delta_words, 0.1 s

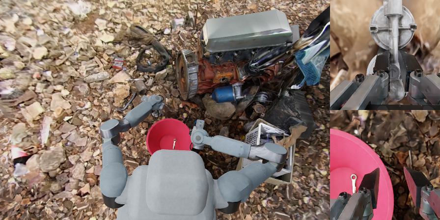R 217 1356 365, 8 94 34, 98 -1 -18, 34. L -80 1494 579, -10 97 21, 47 -14 87, 12. Camera 1577, 1 93 36, 100 -1 0

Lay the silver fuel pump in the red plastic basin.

R right 15 up 5 away 3 tipaway 0 open 1 L right 8 up 32 near 1 tipaway 1 cw 1 tipright 1 close 12
